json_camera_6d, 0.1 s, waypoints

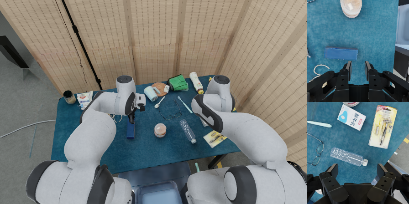R 302 82 1043, 0 56 83, 66 62 -42, 76. L -124 103 1032, 1 63 78, 12 77 -63, 26. Camera 1161, -2 -57 -82
{"right": {"position": [0.302, 0.082, 1.043], "rotation": [0.752, -0.548, 0.366, 0.659, 0.624, -0.420], "gripper": 0.076}, "left": {"position": [-0.124, 0.103, 1.032], "rotation": [0.993, -0.101, 0.063, 0.118, 0.771, -0.626], "gripper": 0.026}}

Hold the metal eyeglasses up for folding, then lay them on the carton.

{"right": {"position": [0.326, 0.077, 1.081], "rotation": [0.541, -0.698, 0.469, 0.841, 0.447, -0.306], "gripper": 0.076}, "left": {"position": [-0.070, 0.084, 1.067], "rotation": [0.988, -0.129, 0.083, 0.152, 0.750, -0.643], "gripper": 0.026}}
